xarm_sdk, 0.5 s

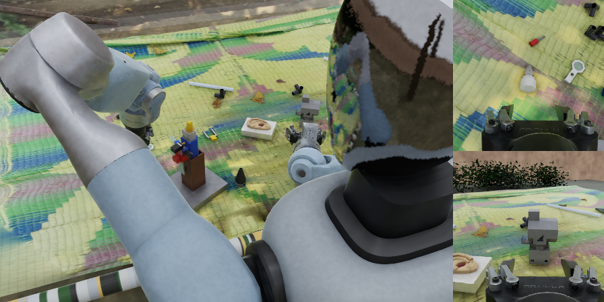R 673 -300 56, 84 -44 -32, -46 -89 1, 72. L 640 233 119, 34 10 -93, 52 -85 10, 66. Camera -243 272 883, 71 -24 -66, -32 -95 0
right.set_servo_cartesian([673.3, -300.2, 55.6, 178.4, -71.6, -26.1])
right.set_gripper_position(590)
left.set_servo_cartesian([640.4, 232.6, 119.0, 174.1, -20.0, 33.4])
left.set_gripper_position(538)

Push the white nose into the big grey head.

right.set_servo_cartesian([699.7, -317.7, 40.2, 180.7, -73.0, -30.8])
right.set_gripper_position(595)
left.set_servo_cartesian([651.8, 242.5, 91.7, 182.2, -27.5, 25.7])
left.set_gripper_position(544)
